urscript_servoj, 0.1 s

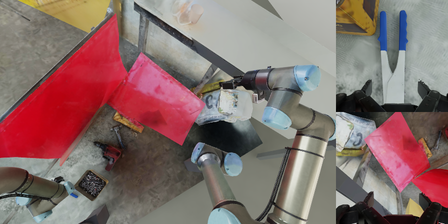R joints 45 -127 111 -96 -70 -41, 377 -459 863, 48 1 -88, -1 100 1, 88. L joints 106 -7 120 -201 -99 -19, 316 590 39, 0 -15 -99, -59 80 -12, 87. Camera 228 62 1422, 20 -32 -93, -43 -88 21
servoj([0.7881, -2.2120, 1.9366, -1.6737, -1.2259, -0.7076]) # right
rq_move(0) # right
servoj([1.8531, -0.1258, 2.0898, -3.5063, -1.7199, -0.3294]) # left
rq_move(1) # left

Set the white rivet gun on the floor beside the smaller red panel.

servoj([1.8492, -0.1146, 2.0818, -3.5102, -1.7202, -0.3391]) # left
rq_move(23) # left
